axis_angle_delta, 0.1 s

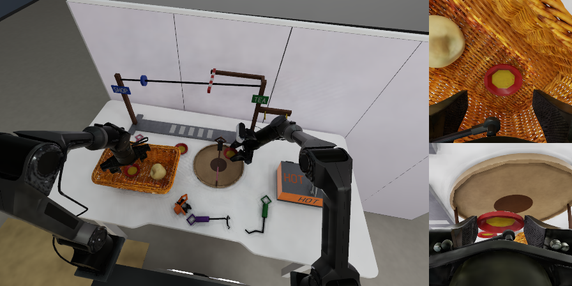R 418 -36 62, -10 68 -73, -99 -10 5, 59. L 275 331 87, 19 17 -97, -68 73 -1, 76. Camera -95 -26 758, 62 8 -78, 17 -98 3

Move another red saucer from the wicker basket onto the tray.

right position: 0.8 0.3 -0.4; rotation: -0.15 -0.88 0.46 3.0; gripper: 1.8
left position: -0.3 0.1 -0.2; rotation: 0.09 0.99 -0.06 0.6; gripper: 7.6
